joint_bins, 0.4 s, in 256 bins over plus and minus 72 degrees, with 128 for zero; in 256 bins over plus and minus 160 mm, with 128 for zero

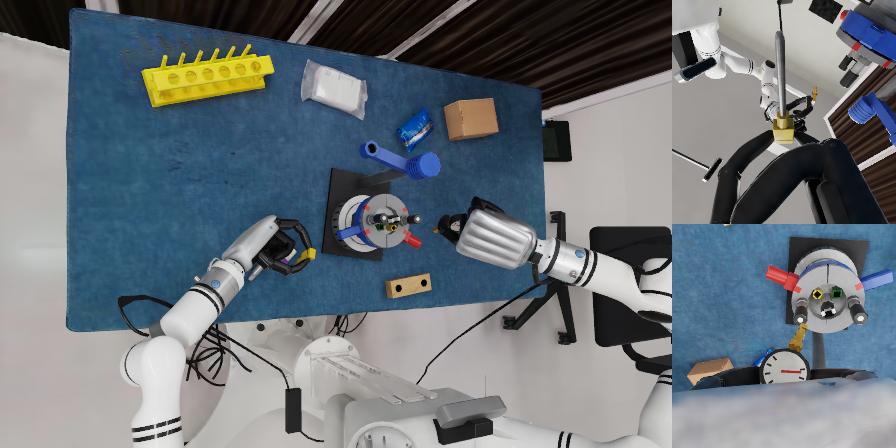R joints 53 -68 78 -105 99 42 131, 398 -28 317, 22 -15 -96, 10 99 -13, 37, tips -12 95 122, -29 125 147, -26 72 85, -38 80 64, -56 81 57. L joints -1 -90 -80 -77 -130 52 176, 343 211 207, -13 -94 33, 89 -26 -39, 16, tips 22 98 108, 47 118 135, 41 79 83, 54 82 67, 68 86 54. Camera 345 507 967, 6 -42 -91, -1 -91 42

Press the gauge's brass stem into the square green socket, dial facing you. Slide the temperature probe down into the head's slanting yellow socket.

132 113 107 105 59 122 156 0 128 128 128 128 128 128 128 128 128 128 128 128 128 128 128 118 112 121 163 120 158 148 0 128 128 128 128 128 128 128 128 128 128 128 128 128 128 128
